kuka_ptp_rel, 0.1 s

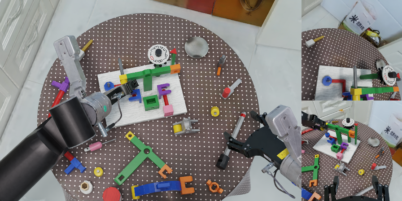R joints -29 48 19 -133 38 42 25, 371 -191 195, 63 55 -54, 66 -75 0, 69. L joints -26 30 39 -111 -111 18 69, 471 82 126, 58 -27 -76, 26 -83 49, 34. Camera 123 -6 1075, 32 2 -95, 6 -100 0

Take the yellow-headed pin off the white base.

L: PTP_REL {A1 -0.07, A2 -0.05, A3 0.04, A4 0.15, A5 0.06, A6 0.00, A7 0.00}
L: GRIP(28.8)
